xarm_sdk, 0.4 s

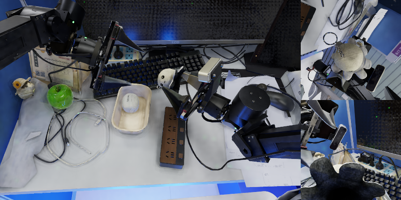R 317 -85 201, 64 76 9, 77 -63 -13, 75. L 345 19 234, -11 -90 -42, 46 -42 78, 87. Camera -39 4 602, 60 -4 -80, -7 -100 0
right.set_servo_cartesian([317.3, -85.3, 201.2, -55.9, -81.2, -73.7])
right.set_gripper_position(731)
left.set_servo_cartesian([345.1, 18.8, 234.0, 118.0, 27.3, 6.5])
left.set_gripper_position(849)

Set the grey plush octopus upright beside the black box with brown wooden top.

right.set_servo_cartesian([315.1, -80.9, 213.4, -18.0, -80.9, -108.1])
right.set_gripper_position(340)
left.set_servo_cartesian([344.4, 6.3, 239.9, 114.2, 32.4, 2.5])
